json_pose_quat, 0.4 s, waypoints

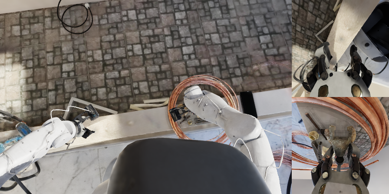R 423 -206 33, 4 -7 -100, 89 45 1, 46. L 274 317 131, 20 -23 -95, -74 -67 0, 60. Camera 176 25 1194, 24 1 -97, 5 -100 0
{"right": {"position": [0.423, -0.206, 0.033], "rotation": [0.038, 0.522, 0.852, -0.020], "gripper": 0.046}, "left": {"position": [0.274, 0.317, 0.131], "rotation": [0.064, 0.903, -0.402, 0.141], "gripper": 0.060}}

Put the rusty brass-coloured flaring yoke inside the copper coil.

{"right": {"position": [0.422, -0.207, 0.030], "rotation": [0.038, 0.522, 0.852, -0.021], "gripper": 0.062}, "left": {"position": [0.275, 0.316, 0.132], "rotation": [0.064, 0.902, -0.403, 0.143]}}
